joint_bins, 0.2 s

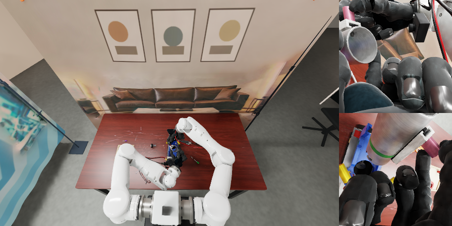R joints -15 -66 17 -72 11 26 68, 424 11 298, -86 44 -26, -34 -11 93, 10, tips -46 -144 166, -20 -158 155, -30 -151 102, -14 -149 95, -2 -130 70. L joints 12 -76 29 -124 113 -13 -81, 393 -37 297, 87 47 -15, 48 -87 8, 42, tips -33 126 204, -16 173 194, -1 133 118, 2 131 100, 14 126 83. Camera -71 -30 1282, 63 4 -77, 4 -100 -2

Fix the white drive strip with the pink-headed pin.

128 128 128 128 129 128 127 5 128 128 128 128 128 128 128 128 128 128 128 128 128 128 128 128 128 128 128 128 128 129 78 128 128 128 128 128 128 128 128 128 128 128 128 128 128 128
